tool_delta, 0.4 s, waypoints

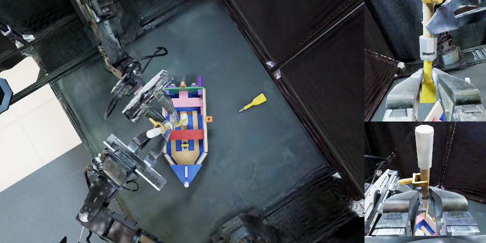R -41 499 29, 63 19 75, 77 -7 -63, 10. L -24 564 52, 65 -4 -76, -71 30 -63, 10. Camera 863, 0 100 9, 100 0 0

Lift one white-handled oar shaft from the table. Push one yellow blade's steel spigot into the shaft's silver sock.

R495498504532501479490 L496499497473498501490
